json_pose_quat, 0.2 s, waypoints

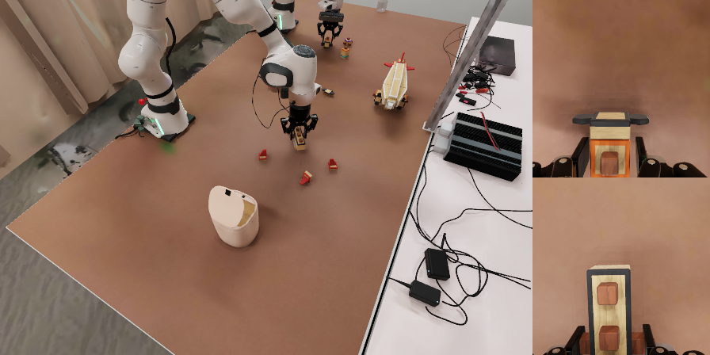R 528 -368 44, 0 0 -100, 79 61 0, 55. L 334 408 37, -2 -8 -100, -96 -29 4, 45. Camera 861 -1146 848, -33 52 -78, 87 50 -3
{"right": {"position": [0.528, -0.368, 0.044], "rotation": [0.000, 0.443, 0.897, 0.002], "gripper": 0.055}, "left": {"position": [0.334, 0.408, 0.037], "rotation": [0.035, 0.803, -0.594, 0.016], "gripper": 0.045}}

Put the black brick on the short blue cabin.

{"right": {"gripper": 0.067}, "left": {"rotation": [0.035, 0.801, -0.598, 0.016]}}
